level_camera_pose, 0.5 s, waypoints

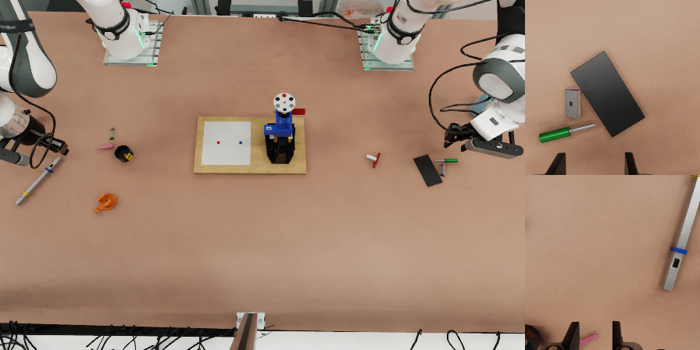R -620 799 352, -2 100 2, -95 -3 32, 29. L 601 803 368, -1 100 0, -97 -1 26, 50. Camera 936, 0 95 32, 100 0 0
R345700338498600502405497532029 L650701342499600500403499526050

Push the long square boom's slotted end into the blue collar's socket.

R314715328499600500415499552030
